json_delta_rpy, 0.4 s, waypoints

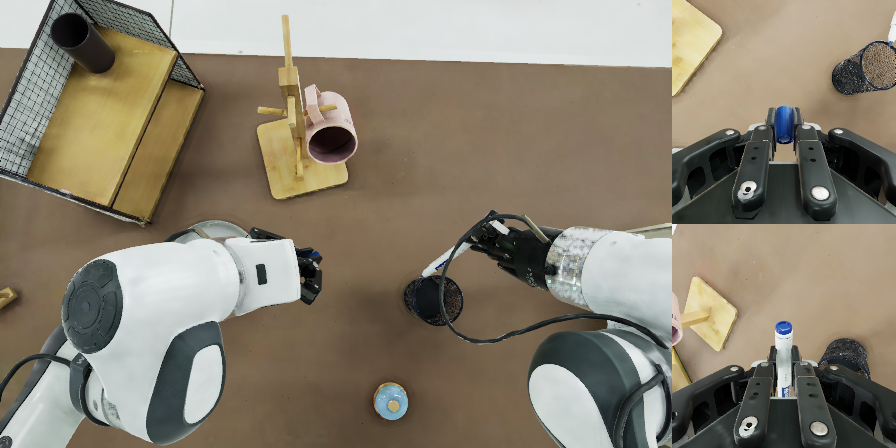R 548 -187 221, 24 34 -91, -60 -68 -42, 14. L 516 61 220, 17 -44 -88, -64 -73 25, 15. Camera 483 30 864, 13 -1 -99, 2 -100 1

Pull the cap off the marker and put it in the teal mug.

{"right": {"position": {"x": -55.2, "y": 16.2, "z": -1.7}, "rotation": {"roll": -33.3, "pitch": -18.5, "yaw": 20.1}, "grip": 0.00}, "left": {"position": {"x": -4.2, "y": 139.3, "z": -26.7}, "rotation": {"roll": 17.5, "pitch": 11.0, "yaw": 30.6}, "grip": 0.00}}
